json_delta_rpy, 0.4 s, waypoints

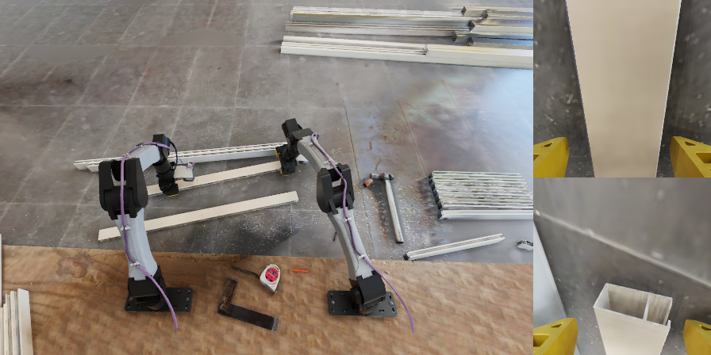R 545 -74 4, 22 32 -92, -92 -23 -30, 64. L 437 367 2, 10 3 -99, -96 -24 -11, 62. Camera -156 -41 910, 57 3 -82, 2 -100 -2

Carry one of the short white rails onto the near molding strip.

{"right": {"position": {"x": -3.9, "y": -7.4, "z": 23.1}, "rotation": {"roll": -0.2, "pitch": -0.9, "yaw": 0.0}, "grip": 0.81}, "left": {"position": {"x": -6.7, "y": -1.4, "z": 40.8}, "rotation": {"roll": -0.1, "pitch": 0.4, "yaw": 0.2}, "grip": 0.67}}
